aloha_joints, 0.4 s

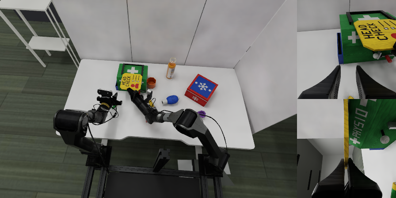R joints 59 135 -76 19 -54 81, 359 178 135, 73 68 -2, -3 1 -100, 4. L joints -4 88 -14 5 -44 -2, 335 273 116, 89 -11 -45, -12 -99 1, 25. Camera -136 40 961, 48 2 -88, 8 -100 2
[-0.062, 1.531, -0.248, 0.081, -0.772, -0.027, 0.25, 1.030, 2.362, -1.322, 0.338, -0.939, 1.408, 0.04]

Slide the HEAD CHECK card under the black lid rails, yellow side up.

[-0.062, 1.531, -0.248, 0.081, -0.772, -0.027, 0.25, 1.013, 2.375, -1.347, 0.303, -0.909, 1.427, 0.00]
